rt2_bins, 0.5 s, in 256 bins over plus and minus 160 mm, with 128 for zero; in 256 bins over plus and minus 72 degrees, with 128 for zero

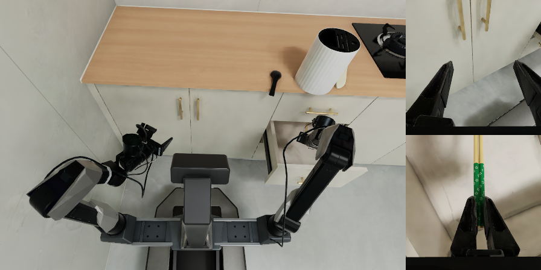R 369 -522 -45, 45 -22 -87, -45 -89 -1, 12. L 296 143 112, 81 -48 -34, -51 -86 1, 74. Camera -165 0 836, 54 -2 -84, 0 -100 3

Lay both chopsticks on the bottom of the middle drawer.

0 157 101 61 126 124 136 255 128 128 128 128 128 128 74
